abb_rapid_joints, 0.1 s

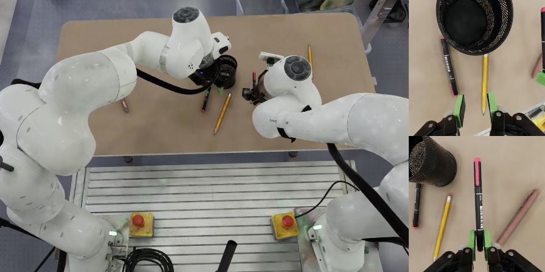R joints 11 -14 23 -154 13 160 30, 412 -152 77, 28 18 -94, -7 -98 -21, 10. L joints -27 11 -14 -115 -11 131 -17, 447 -16 100, -5 -22 -97, -25 -94 22, 32. Camera -178 18 1119, 41 0 -91, -3 -100 -2
T_ROB_R: MoveAbsJ [11.2,-14.4,22.9,-154.0,13.2,160.5,30.2], vmax, fine, tool0;
T_ROB_R: g_MoveTo 9.8;
T_ROB_L: MoveAbsJ [-26.6,11.1,-13.5,-114.6,-10.8,130.8,-16.7], vmax, fine, tool0;
T_ROB_L: g_MoveTo 32.4;

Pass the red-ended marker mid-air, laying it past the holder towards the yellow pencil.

T_ROB_R: MoveAbsJ [1.8,-7.8,26.0,-147.8,-4.4,156.1,35.1], vmax, fine, tool0;
T_ROB_R: g_MoveTo 0.0;
T_ROB_L: MoveAbsJ [-29.2,16.0,-11.2,-109.5,1.3,126.6,-22.9], vmax, fine, tool0;
T_ROB_L: g_MoveTo 32.0;
